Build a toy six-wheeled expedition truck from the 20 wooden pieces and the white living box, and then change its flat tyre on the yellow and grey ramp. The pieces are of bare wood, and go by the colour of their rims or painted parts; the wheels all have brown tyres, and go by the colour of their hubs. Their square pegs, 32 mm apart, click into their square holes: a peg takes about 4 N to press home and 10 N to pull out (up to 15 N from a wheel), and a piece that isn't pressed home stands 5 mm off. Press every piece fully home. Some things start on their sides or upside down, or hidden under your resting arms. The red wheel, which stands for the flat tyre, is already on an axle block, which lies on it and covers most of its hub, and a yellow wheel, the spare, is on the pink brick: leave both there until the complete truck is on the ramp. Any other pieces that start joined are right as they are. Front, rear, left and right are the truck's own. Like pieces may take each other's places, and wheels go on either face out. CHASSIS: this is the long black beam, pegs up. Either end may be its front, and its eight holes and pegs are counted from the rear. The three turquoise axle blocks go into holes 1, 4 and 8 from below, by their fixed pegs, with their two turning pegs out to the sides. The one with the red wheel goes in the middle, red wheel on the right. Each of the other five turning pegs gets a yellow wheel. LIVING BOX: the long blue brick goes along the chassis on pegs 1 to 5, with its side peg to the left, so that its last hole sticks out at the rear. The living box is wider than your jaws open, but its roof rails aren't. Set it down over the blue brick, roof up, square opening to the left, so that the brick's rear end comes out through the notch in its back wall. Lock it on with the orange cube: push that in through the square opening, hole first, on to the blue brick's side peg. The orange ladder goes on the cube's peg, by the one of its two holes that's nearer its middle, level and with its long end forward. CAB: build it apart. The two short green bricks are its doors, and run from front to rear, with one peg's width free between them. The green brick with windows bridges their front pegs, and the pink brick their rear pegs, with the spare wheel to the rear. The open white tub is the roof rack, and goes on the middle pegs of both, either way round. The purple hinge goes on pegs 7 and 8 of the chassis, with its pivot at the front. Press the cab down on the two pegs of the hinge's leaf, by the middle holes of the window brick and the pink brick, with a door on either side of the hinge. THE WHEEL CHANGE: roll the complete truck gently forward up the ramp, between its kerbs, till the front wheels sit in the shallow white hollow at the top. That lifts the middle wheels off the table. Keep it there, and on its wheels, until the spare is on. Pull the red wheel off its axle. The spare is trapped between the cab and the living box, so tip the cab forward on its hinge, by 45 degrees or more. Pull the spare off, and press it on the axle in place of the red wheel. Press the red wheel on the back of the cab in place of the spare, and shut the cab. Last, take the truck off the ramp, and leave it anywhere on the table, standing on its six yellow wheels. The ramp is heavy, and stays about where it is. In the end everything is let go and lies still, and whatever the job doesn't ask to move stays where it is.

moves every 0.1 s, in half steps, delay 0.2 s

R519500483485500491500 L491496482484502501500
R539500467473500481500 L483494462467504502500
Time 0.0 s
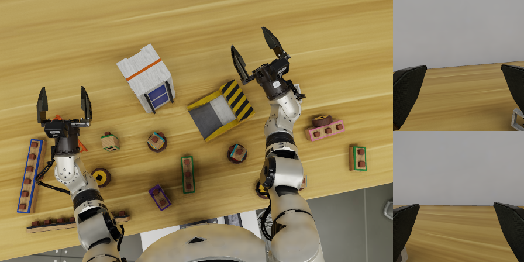C578 R528666340449465578582505556080e544663261 L427672312500472596600505501080e449670232

R537476454470496474500 L486480457461508503500
R532464459470494474500 L489470463461508501500
R541478457466496475500 L486478457460506498500
R548486454464498477500 L481484452458506498500
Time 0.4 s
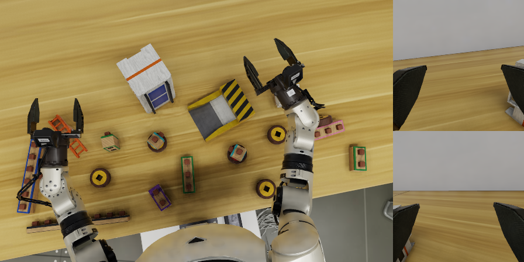C578 R537668333445489583583504555080e551669249 L423671304503494600600507498080e445671219

R552490453464500477500 L477486449456504498500
R558492452464502477500 L474490446455504500500
R560500452464504477500 L474496444455504500500
R562506451463504479500 L472502444458502498500
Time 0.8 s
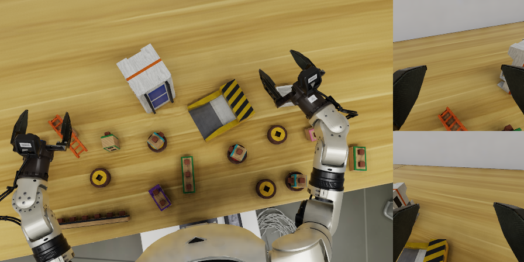C578 R545667325444517581583502556080e563666242 L420669295507522597599506492080e437665210

R563512449463504479500 L471506441458502498500
R565514449464504477500 L469510441457502500500
R565518449464504477500 L467512441457502500500
R565520449464504477500 L467514441457500500500
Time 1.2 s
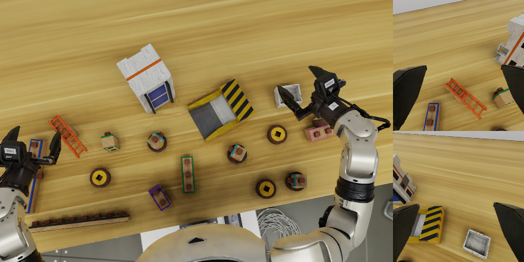C578 R554670317449541576584501555080e571660240 L416670287510545589599504487080e431657206

R560520454467504479500 L466514443459498500500
R554516462473504483500 L469512449465498499500
R547514468476504485500 L473510458471498501500
R532506480485504491500 L479504473484496501500
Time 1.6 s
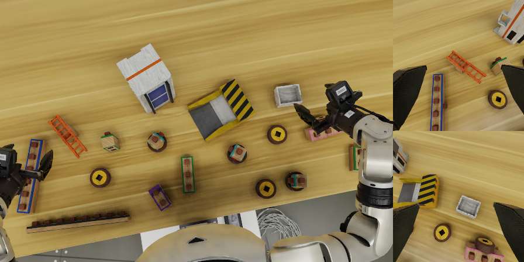C578 R565674307458565563583501555080e577651237 L412673277512568572598501482080e425648204

R530504483489504492500 L482504478485496501500
R531504486490504490500 L482502478485498501500
R533502486490506490500 L480502478485498501500
R529500487491506492500 L479502480489496502500
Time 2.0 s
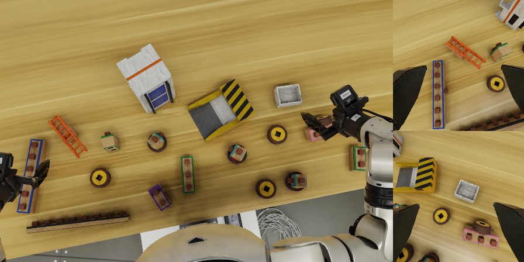C578 R568676304461572557583502555080e579648237 L411674274513574566598499482080e424644204

R527500487493504493500 L481502482489496502500
R527500489493504493500 L481500484489496502500
R526500491493504493500 L481500484489496502500
R526498493495504493500 L480498486491496502500
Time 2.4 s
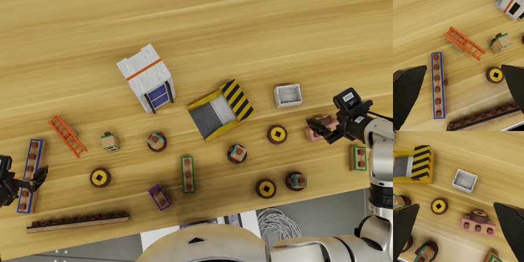C578 R571678301464578552583502555080e580645236 L410675271514580559598497481080e423641204

R522496494497504493500 L481496490495496503500
R516494499 L483494493
R514492501 L484492497
R514492503 L484492497
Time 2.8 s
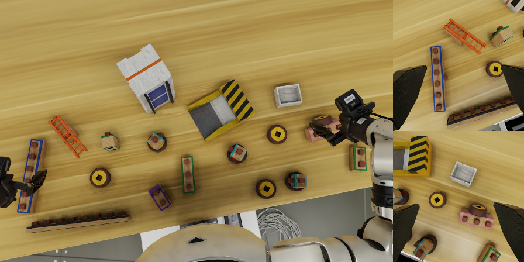C578 R572678300466580549583501555080e581644236 L410676269515582556598495481080e423639205

R514490503 L484490497501496504500
R514490503 L486490497501496504500
R512490502 L490492500
R508492502 L492496500
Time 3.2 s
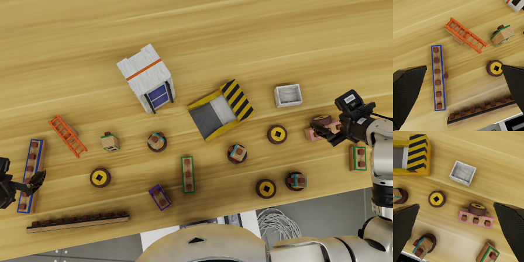C578 R573678300467581549584500555080e581644236 L409676269514582556598496481080e423639205

R504496501 L494498499
hold
hold
hold
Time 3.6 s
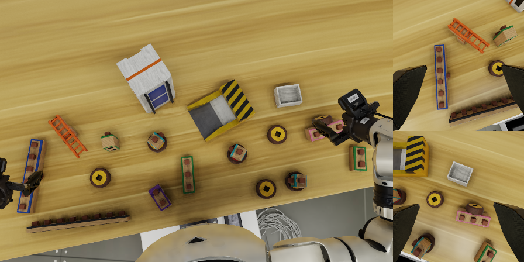C578 R574677300468580550584500554080e581644236 L408675269512582556598497483080e423639205

hold
L519510498491512506490
L535522497482524511490
L548534495475534515494
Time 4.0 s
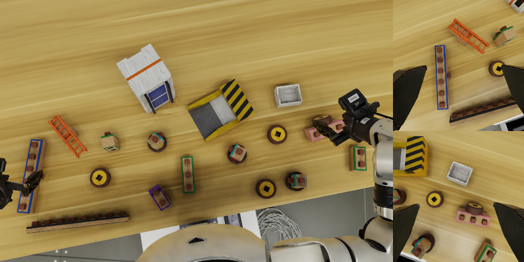C578 R574677300468580550584500554080e581643236 L408675269512582555598498481076e423638205

L550540493473534515500
L551546491473534515500
L547552489471532515500
L548560485469532514500
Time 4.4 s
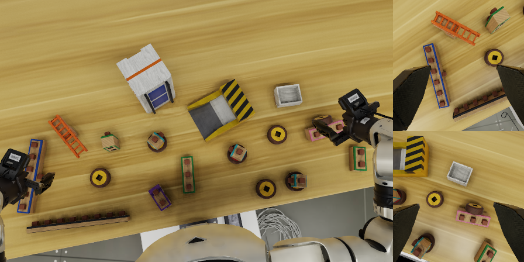C578 R574677300468580550584500554080e581643236 L416679269514590542593503463071e422636208

L546564482469532514500
L547570480468534516500
L547574480468534516500
L545574480469532514500
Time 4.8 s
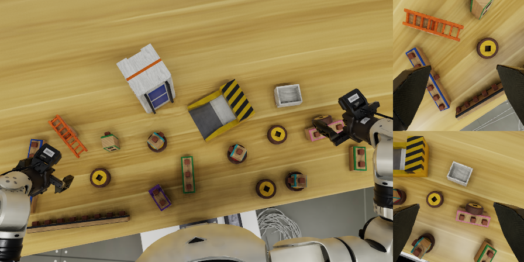C578 R574677300468580550584500554080e581643236 L425689269511597524582505443071e421637215

L536568481473526513500
L528556483477522512500
L521544488482518511500
L516536491486514510500
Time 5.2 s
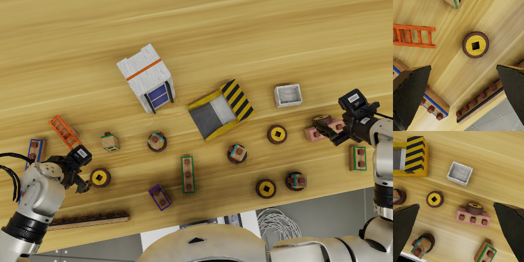C578 R574677300468580550584500554080e581643236 L432700267506599508570501429071e423642222

L514530492489512506500
L511524494491510504500
L511520498493508505500
L511518498493508503500
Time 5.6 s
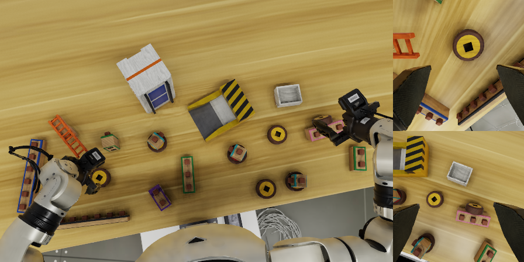C578 R574677300468580550584500554080e581643236 L434705266502600500565499424071e424645226

L511516498493508503500
L511516498493508503500
L510514500495506503500
L506508499
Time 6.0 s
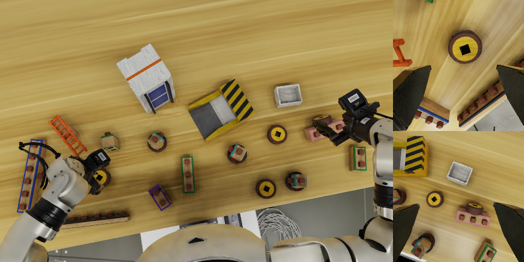C578 R574677300468580550584500554080e581643236 L436707265501600497563497422071e425646228

L504504501
L504502503
L506502503
L506500503
